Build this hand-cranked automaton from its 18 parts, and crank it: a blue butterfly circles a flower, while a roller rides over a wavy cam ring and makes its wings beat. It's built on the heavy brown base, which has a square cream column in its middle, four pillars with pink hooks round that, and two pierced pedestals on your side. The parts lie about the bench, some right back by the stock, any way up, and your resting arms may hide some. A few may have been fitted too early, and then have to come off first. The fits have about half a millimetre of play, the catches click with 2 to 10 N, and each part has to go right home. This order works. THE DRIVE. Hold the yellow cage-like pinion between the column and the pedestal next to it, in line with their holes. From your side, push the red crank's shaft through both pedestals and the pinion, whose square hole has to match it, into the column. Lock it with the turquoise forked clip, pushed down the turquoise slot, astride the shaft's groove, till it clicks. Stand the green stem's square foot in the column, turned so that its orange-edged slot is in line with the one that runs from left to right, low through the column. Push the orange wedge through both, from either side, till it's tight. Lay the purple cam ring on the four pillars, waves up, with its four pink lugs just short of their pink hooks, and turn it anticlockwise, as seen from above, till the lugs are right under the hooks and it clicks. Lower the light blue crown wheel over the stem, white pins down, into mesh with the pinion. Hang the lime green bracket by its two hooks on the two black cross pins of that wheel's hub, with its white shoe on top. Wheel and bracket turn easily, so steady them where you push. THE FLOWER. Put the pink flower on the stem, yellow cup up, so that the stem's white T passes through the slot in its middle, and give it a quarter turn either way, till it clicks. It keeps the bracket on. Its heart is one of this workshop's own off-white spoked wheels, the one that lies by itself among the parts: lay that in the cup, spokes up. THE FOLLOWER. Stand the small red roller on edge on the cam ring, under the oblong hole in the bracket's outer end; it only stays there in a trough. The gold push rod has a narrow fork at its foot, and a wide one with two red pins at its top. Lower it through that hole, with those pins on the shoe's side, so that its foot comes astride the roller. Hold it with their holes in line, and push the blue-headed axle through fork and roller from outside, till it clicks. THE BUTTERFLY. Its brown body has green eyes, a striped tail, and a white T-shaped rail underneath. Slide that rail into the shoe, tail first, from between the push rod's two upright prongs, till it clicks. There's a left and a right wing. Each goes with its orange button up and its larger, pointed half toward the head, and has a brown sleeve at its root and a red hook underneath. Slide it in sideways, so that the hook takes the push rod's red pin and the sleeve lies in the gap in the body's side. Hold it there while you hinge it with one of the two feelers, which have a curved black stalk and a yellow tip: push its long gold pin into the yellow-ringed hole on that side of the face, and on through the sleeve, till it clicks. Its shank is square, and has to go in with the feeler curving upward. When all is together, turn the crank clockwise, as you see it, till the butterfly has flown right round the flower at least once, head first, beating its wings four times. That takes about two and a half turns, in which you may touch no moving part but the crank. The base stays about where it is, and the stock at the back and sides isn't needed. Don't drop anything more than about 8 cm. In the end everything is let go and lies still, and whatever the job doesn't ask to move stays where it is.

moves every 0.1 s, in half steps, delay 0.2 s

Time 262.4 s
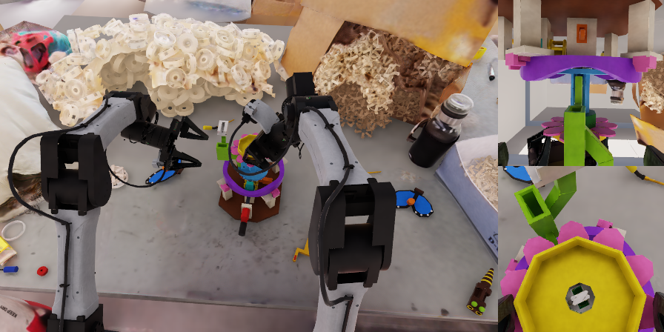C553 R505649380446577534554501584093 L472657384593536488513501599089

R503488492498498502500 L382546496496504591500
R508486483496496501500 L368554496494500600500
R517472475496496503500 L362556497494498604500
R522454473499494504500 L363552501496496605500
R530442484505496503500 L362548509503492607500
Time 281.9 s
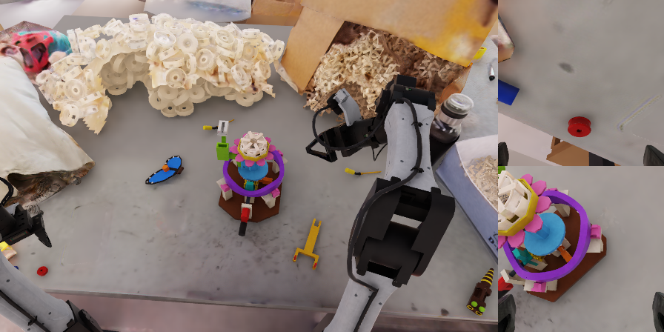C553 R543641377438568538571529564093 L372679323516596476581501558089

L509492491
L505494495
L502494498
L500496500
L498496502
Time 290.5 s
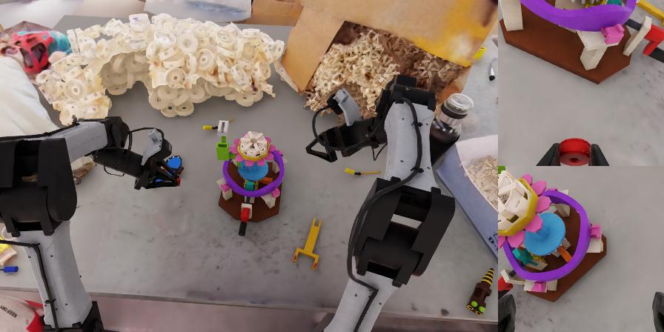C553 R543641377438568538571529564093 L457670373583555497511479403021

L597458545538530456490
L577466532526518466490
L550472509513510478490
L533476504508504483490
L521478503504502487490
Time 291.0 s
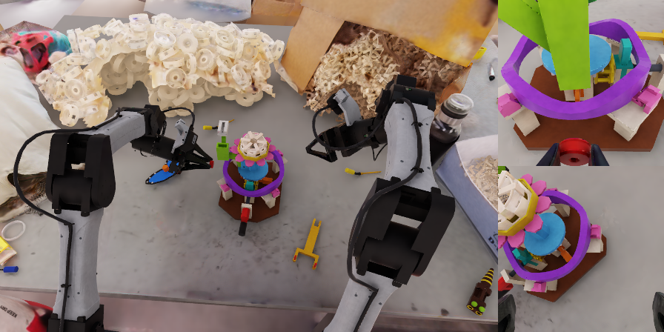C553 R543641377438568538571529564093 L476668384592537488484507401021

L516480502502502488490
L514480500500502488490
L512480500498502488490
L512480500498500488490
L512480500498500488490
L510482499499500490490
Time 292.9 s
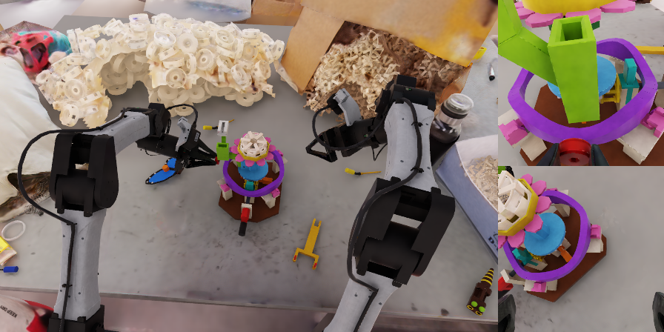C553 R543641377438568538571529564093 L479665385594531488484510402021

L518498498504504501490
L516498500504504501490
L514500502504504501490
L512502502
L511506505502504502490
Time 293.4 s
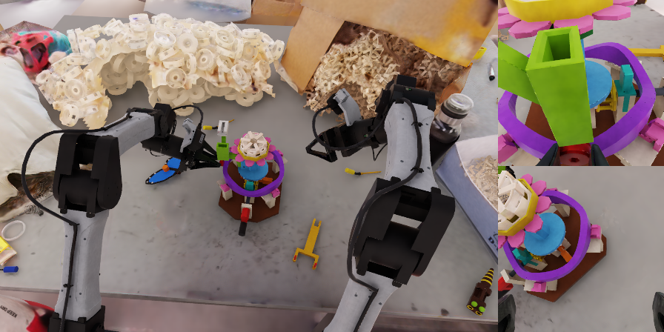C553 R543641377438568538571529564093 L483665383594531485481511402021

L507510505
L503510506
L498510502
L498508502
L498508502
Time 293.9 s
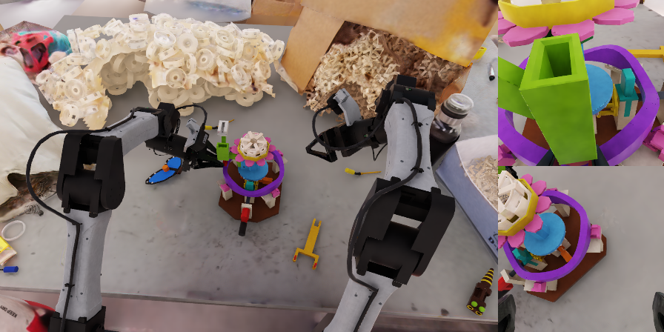C553 R543641377438568538571529564093 L485665383594531484479511403021

L498508502
L498508502
L498506502
hold
hold
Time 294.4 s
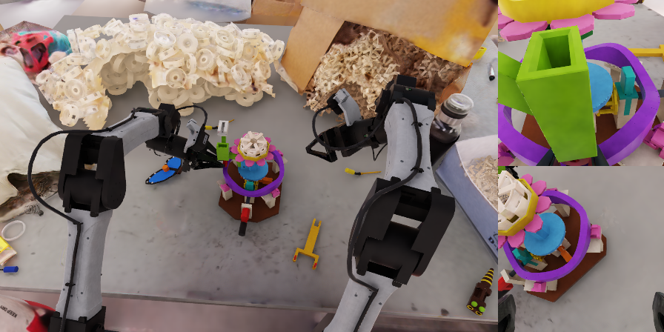C553 R543641377438568538571529564093 L485666383594531483479511403021

hold
L496502503
L497502505
L497502505
hold
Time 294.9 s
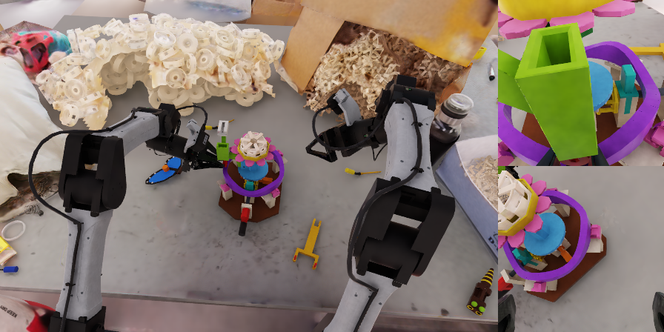C553 R543641377438568538571529564093 L485666383593531483479511403021

hold
hold
hold
R500500500500500500491 L500502498498498500514
R500500500500500500491 L500502498498498500510
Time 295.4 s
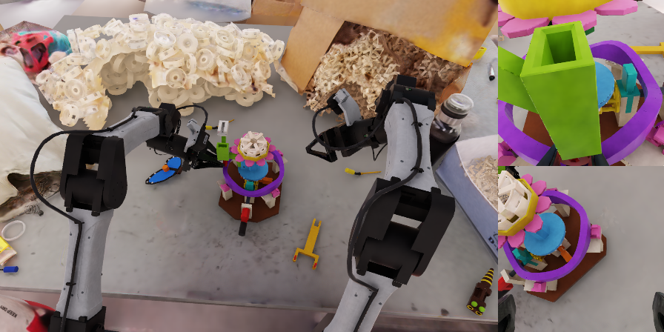C553 R543641377438568538571529564093 L485667384593531483478512403021

R500500500500500500482 L500502498498498500507
R500500500500500500482
R500500500500500500482
R500500500500500500482 L500496500
R500500500500500500482 L500492500
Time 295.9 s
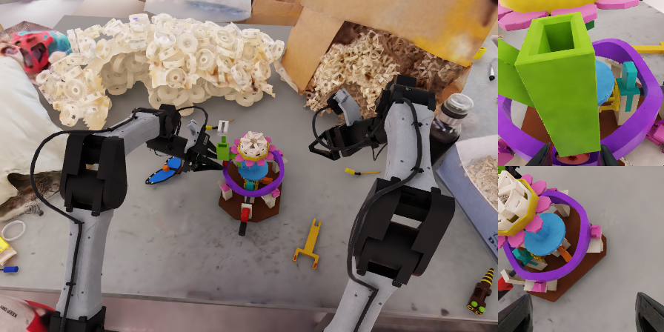C553 R543641377438568538571529564067 L485668383593531483479510403031

R500500500500500500488 L500490500
L500492500
L500490500
L500490500
L500492500
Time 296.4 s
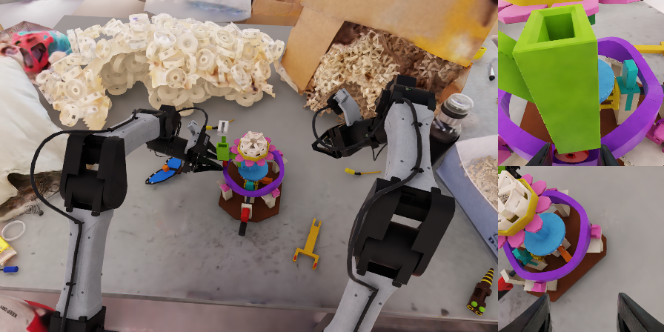C553 R543641377438568538571529564045 L485668383593531483479510403031

R507516493487512496500 L500492500
R514532484474526489500 L500492500
R517558459455546482500 L491490493502502500500
R518572441440562476500 L480488489498504500500
R520584423435578469500 L462484489
R525594416432590461500 L445478495
R526602410437598454500 L441484512498500500500
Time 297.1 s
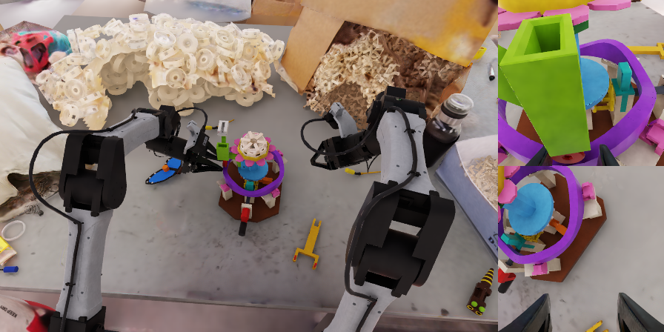C553 R543650368450581531584537540045 L484667382593532482478510403031

R528602411445600449500 L446498520498498500500
R524598414458594447500 L467518511492500501500
R521588420469586448500 L486534498488502502500
R513566436478560461500 L495540493486502502500
R507544451484536474500 L497536494488502502500
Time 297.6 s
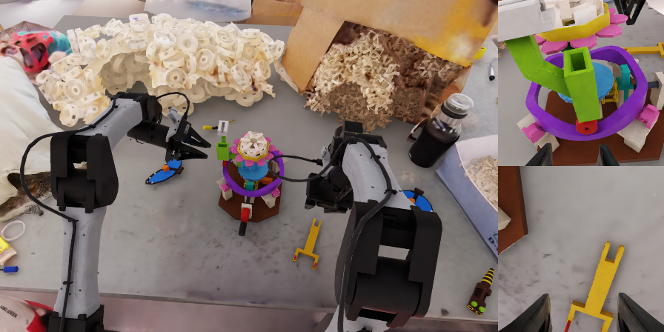C553 R541670346484598509597517481045 L474658386594532486480516403031

R511522478494520483500 L499534496490502501500
R511508494498512488500 L500534498490502501500
R512500502501508492500 L500532498490500501500
R510498503501504492500 L500520500
R510498501501502494500 L500504500
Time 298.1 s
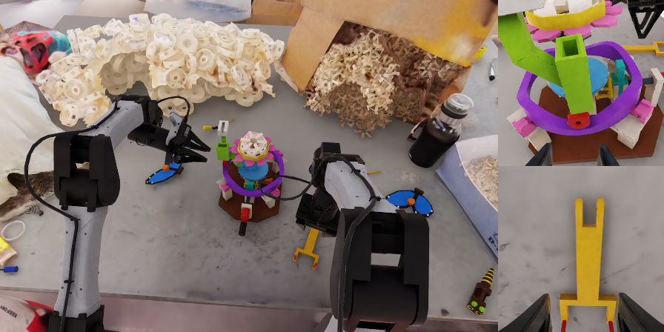C553 R541678338497600500593503462045 L474662385593532484479512403031

R510498503501502494500
R508498501
R504500501
hold
hold
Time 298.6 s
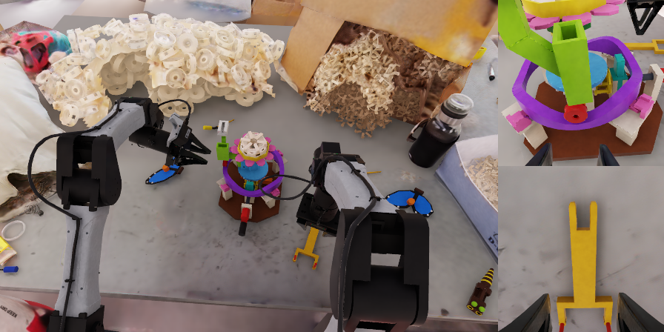C553 R542678338499600500592501461045 L474663385593532483479511403031

hold
hold
R499514506502498500500
R500530512504498501500
R499530510
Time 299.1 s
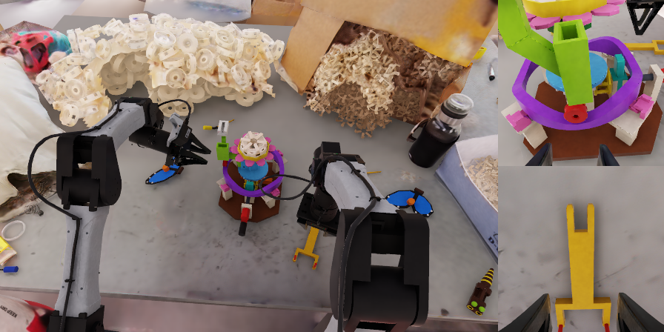C553 R542678338500600501592500461045 L474663385593532483479510403031

R499536506
R499538504
R498544500
R498544498
R498540498
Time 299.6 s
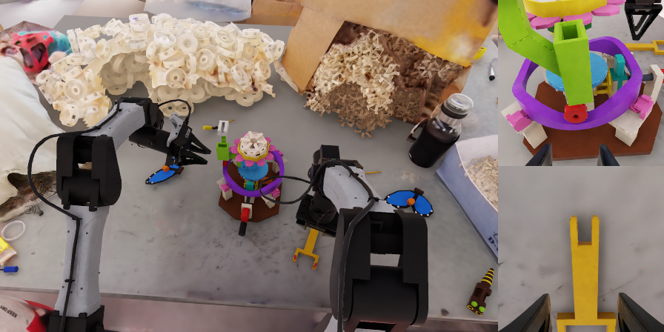C553 R542681340500600505592501461045 L474663385593532483479510403031

R497536494494498501500
R499536492492498501500
R498536488490498501500
R498536486490498501500
R498532488490500501500
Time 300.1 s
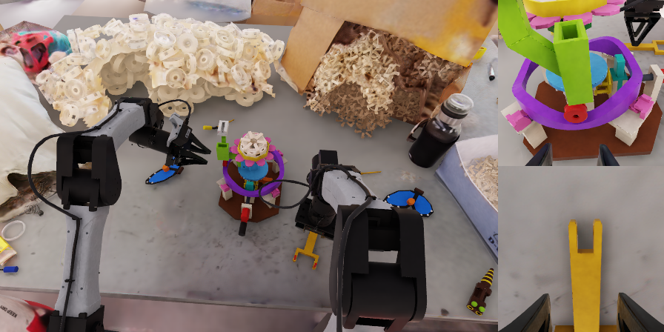C553 R542685340500600505592502461045 L474663385593532483479510403031

R499526490492498501500
R499522492492498501500
R499522492492498501500
R499522492492498501500
R499522492492498501500
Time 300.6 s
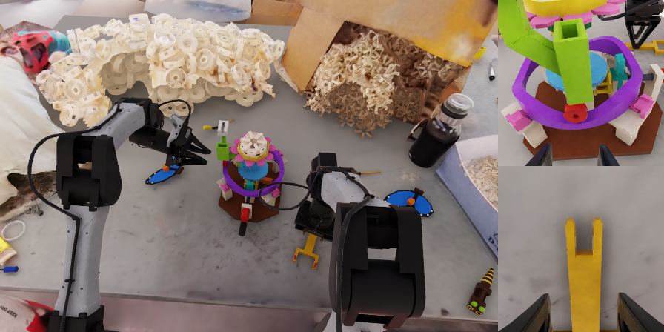C553 R542686339500600504592501461045 L474663385593532483479510403031

R499518492494498501500
R499510494
hold
hold
hold
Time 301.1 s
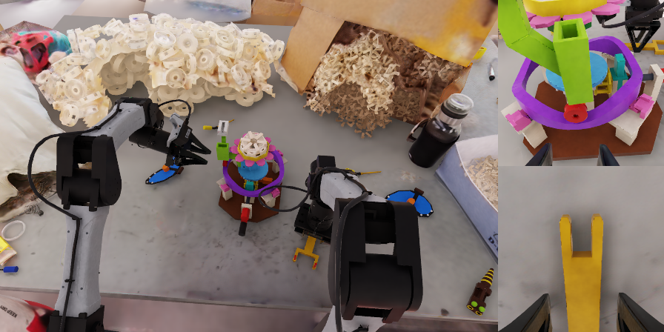C553 R542689338500600501592500461045 L474663385593532483479510403031

R500500500500500500491
R500500500500500500491
R500500500500500500482
R500500500500500500482
R500500500500500500482
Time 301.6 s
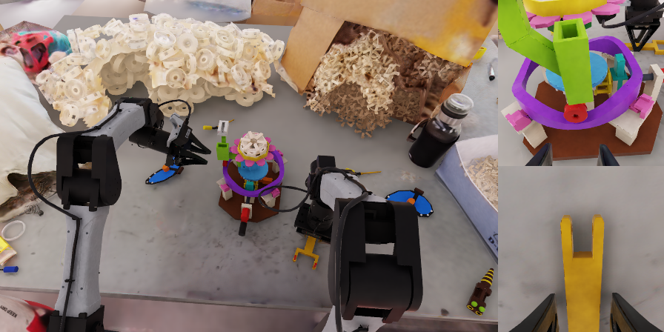C553 R542689338500600501592500461034 L474663385593532483479510403031

R500500500500500500485
R500500500500500500486
R500500500500500500491
R500500500500500500491
R500500500500500500491
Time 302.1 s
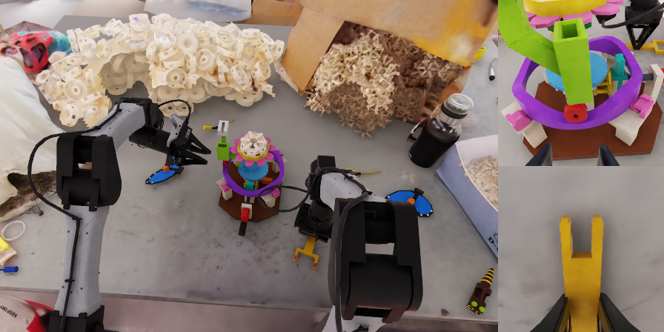C553 R542689338500600501592500461020 L474663385593532483479510403031

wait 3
R500470498
R500440498
R500440498
R499446504
R499460504
R500470502
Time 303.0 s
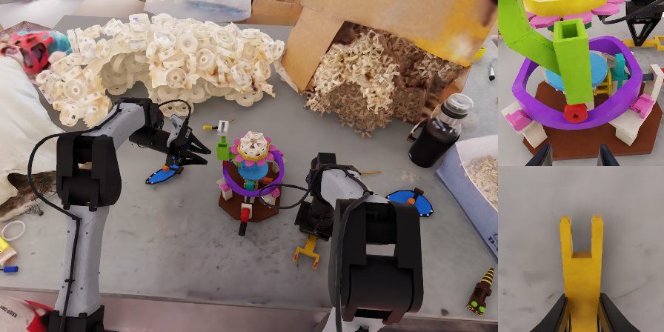C553 R542686338500600499592500462020 L474663385593532483479510403031

R499472504
R499472508
R499474508
R501482508
R500492502
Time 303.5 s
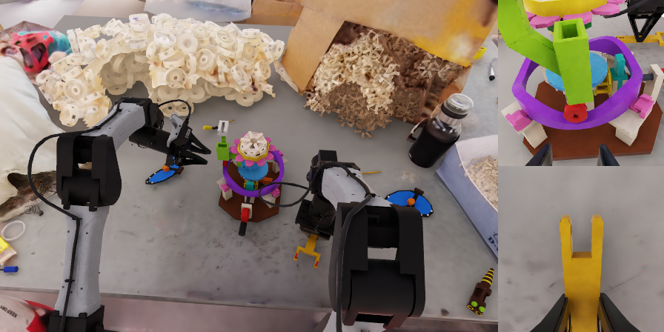C553 R542683337500600499592500462020 L474663385593532483479510403031

hold
hold
hold
hold
R490496489496512515490 L494488487502502500540
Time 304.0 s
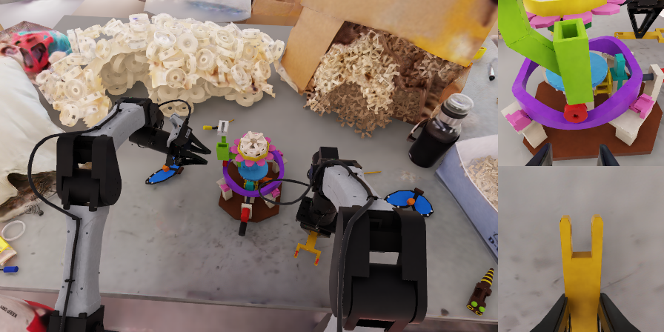C553 R542681338500600501592500462021 L474663385593532483479510403031

R481488476494522531490 L488476473502502500540
R476466457493542551490 L482446446502502502529
R474446445493560566490 L476412429506502503508
R471424435495574577490 L498386424517504506500
R462418431492578586490 L520382427525506509500
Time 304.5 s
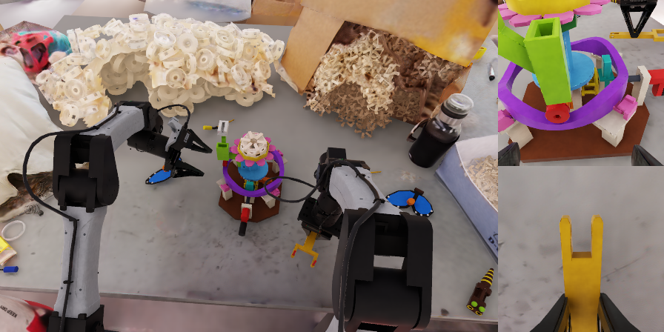C553 R541678335487599501587511452021 L473662380593531482478508403075

R457410435492580592490 L561394431532508512500
R456404445495580594490 L595408439536510511500
R461398463501578593490 L619414443537508507500
R466394476506578590490 L622412451539506503500
R485408520511568581490 L619410455540500495500
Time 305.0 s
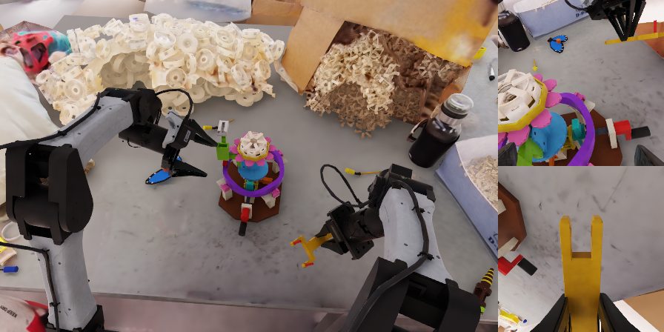C553 R541663326453587517546541421021 L480640365592535482473522406077

R502424560514562573490 L620406461541498486500
R507450612511546565490 L616436480534498483500
R511466652512534559490 L617462502530496482500
R507480665509520553490 L606512536520494487500
R498482662509512549490 L596548555515492492500
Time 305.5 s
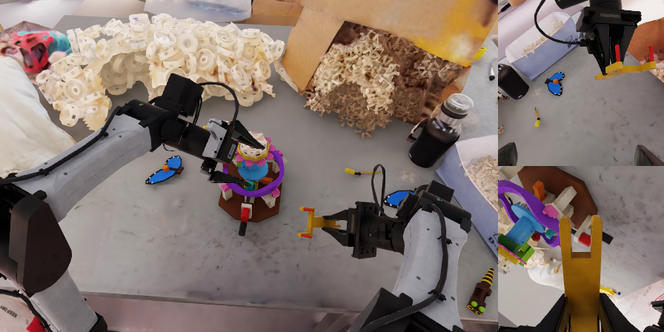C553 R541648331436560549486553416021 L507624347592535479465544417077

R494488618505508538490 L571564561508492497500
R491496580502504528490 L550566554502492502500
R494496543501502520490 L528534539504494501500
R498494527502502514490 L518508528508494499500
R498494518504500512490 L513496524510494497500
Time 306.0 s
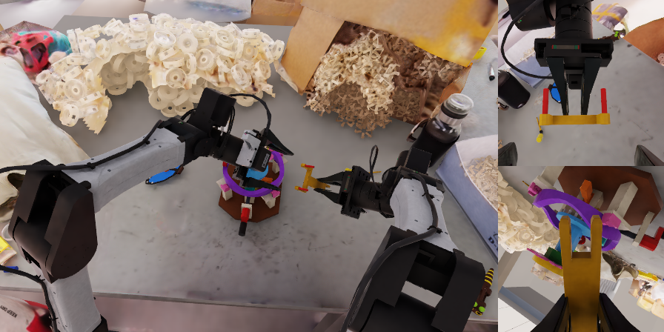C553 R540649353429547553470548417020 L521633351592533479465545418077

R498494514505500509490 L513494522510494497500
R498494512505498509490 L513494522510494497500
R498496512505498509490 L513496520508494499500
R497498508503498508490 L511498519506496499500
R499500506503498506490 L508500515
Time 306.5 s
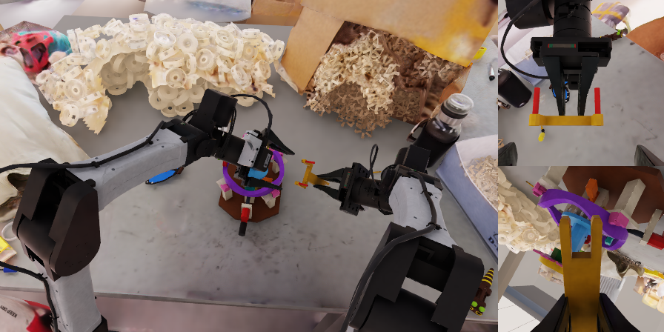C553 R540649355429545553468547418020 L521634352592533480466547418077

R499498504 L506498511
L501498504
hold
hold
hold
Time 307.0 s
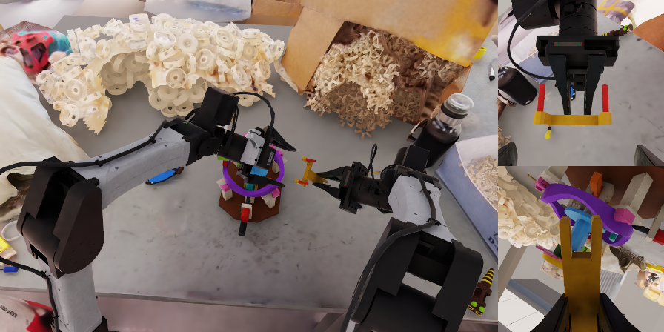C553 R540648356427542553467547418021 L523634354593533482467548419077

hold
L514500500502498500500
L527504502
L536508501
L538512499
L530514500
L524510501
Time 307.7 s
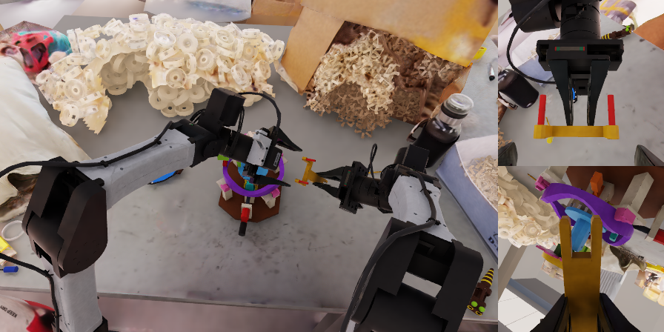C553 R540648356427542554467547418021 L526634353593533482467549419077

L521506503
L518504502
L518506500500500500500
L518510496
L514510496
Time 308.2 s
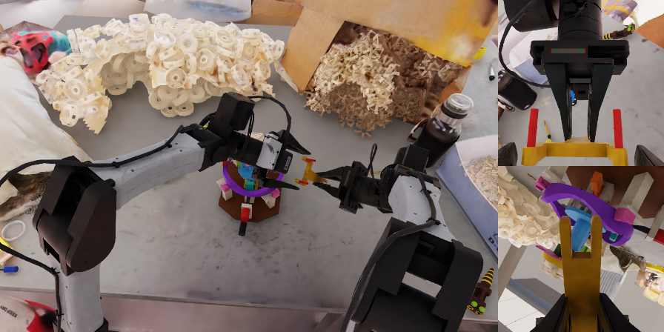C553 R540648356427542554467547418021 L531636353593533483467549419077

L510508497
L504506499
L502508502
L502508502
L502508502
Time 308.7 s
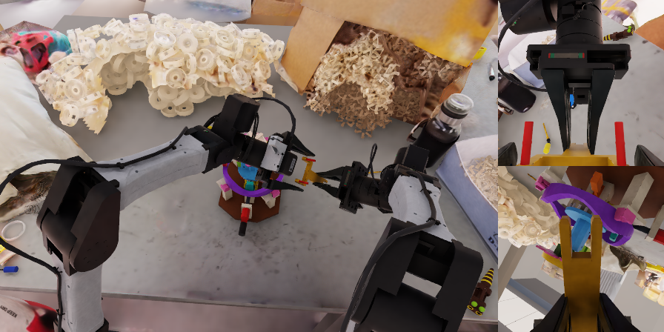C553 R540648356427542554467547418021 L533636352593533482467549419077

L500508500
L500506500
L500504498
L500504498
L500504498
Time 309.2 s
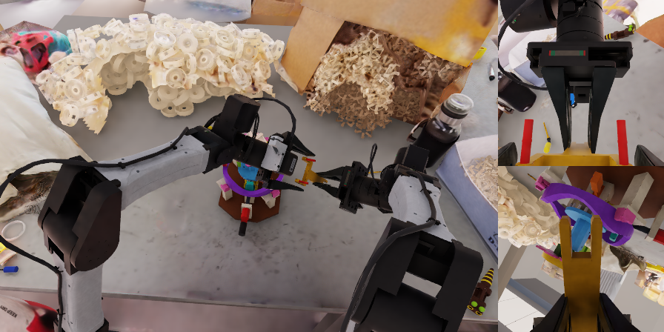C553 R540648356427542554467547418021 L533636352593533483467549419077

L500504498
L500504498
L498504498
L498504498
L498504498
L498504498
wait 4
L500498500500502500491
L500498500500502500491
L500498500500502500482
L500498500500502500482
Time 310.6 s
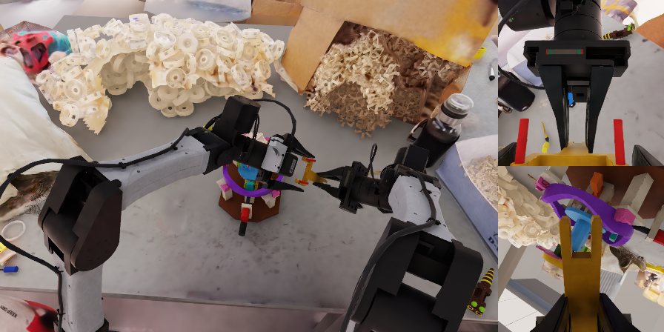C553 R540648356427542554467547418021 L533637352593533483467549419071

L500498500500502500482
L500498500500502500482
L500498500500502500491
L500498500500502498491
L502498498500502498491
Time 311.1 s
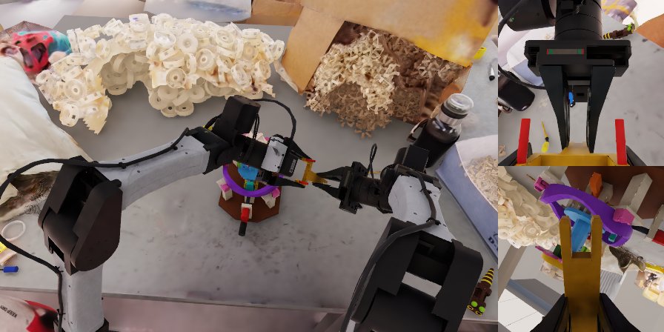C553 R540649356427542553467547418021 L533637352593534483467549419057

hold
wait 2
R500498500500500500525
R500498500500500500525
R500498500500500500518
L500494502
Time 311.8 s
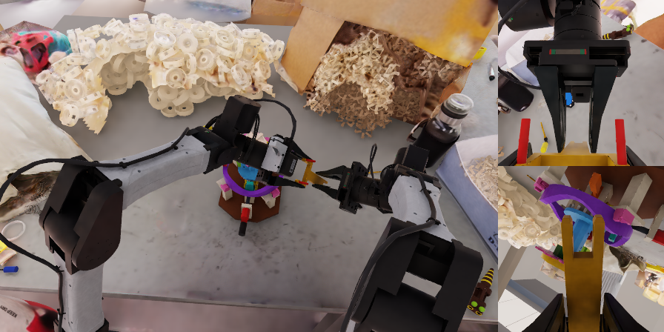C553 R540649356427542553467547418036 L533638352592533482466548419057

L500492502
L500492502
R502500488 L500492502
R507498475496498501500 L500492502
R519490463496496503500 L498492502
R530480455 L498494502
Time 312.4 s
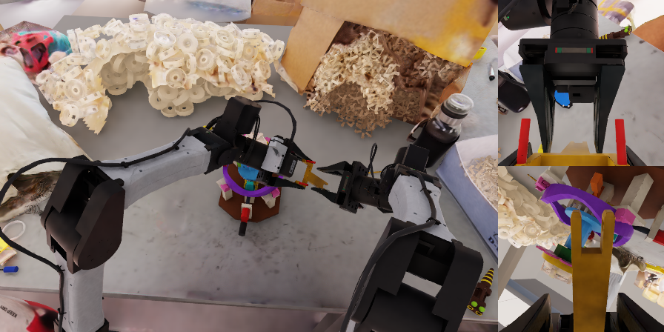C553 R540648356427542553468547418045 L533638352592533481466548419057

R544474466500500502500 L500494500
R545476474500502502500 L500494500
R526484482 L498496500
R508492487499500506500 L498496500
R496498488497500508500 L498496500
